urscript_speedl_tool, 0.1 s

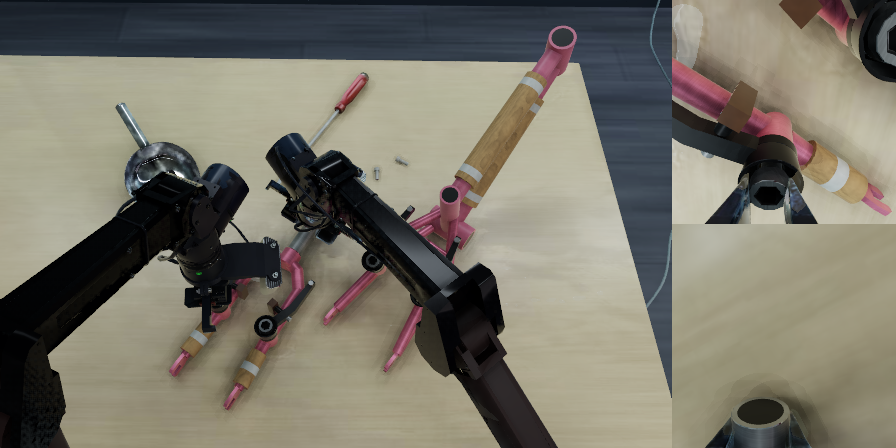R -35 830 484, -7 95 31, 84 22 -49, 25. L -174 771 330, -1 100 -1, 11 -1 -99, 20. Camera 849, 0 86 50, 100 0 0

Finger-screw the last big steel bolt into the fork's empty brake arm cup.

speedl(in_tool([0.000, 0.000, 0.000, 0.00, 0.00, 0.00]), a=5) # right
rq_move(255) # right
speedl(in_tool([-0.005, 0.000, -0.006, 0.00, 0.00, 0.00]), a=5) # left
rq_move(255) # left
